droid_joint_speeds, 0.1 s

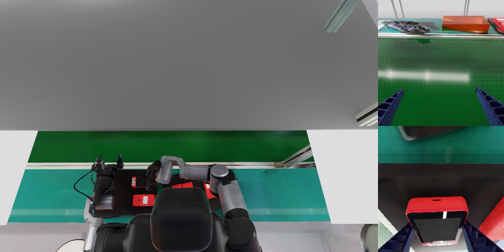R joints -68 -10 72 -75 -63 54 77, 291 196 52, -1 42 -91, -100 0 1, 61. L joints 14 30 4 -102 24 6 82, 436 399 118, 96 4 -26, 4 -100 0, 103. Camera 58 -42 1281, 43 -2 -90, -4 -100 0

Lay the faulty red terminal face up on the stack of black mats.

[0.00, -0.03, -0.01, -0.05, 0.00, 0.02, 0.01, 0.23, 0.00, 0.00, 0.00, 0.00, 0.00, 0.00, 0.00, 0.00]
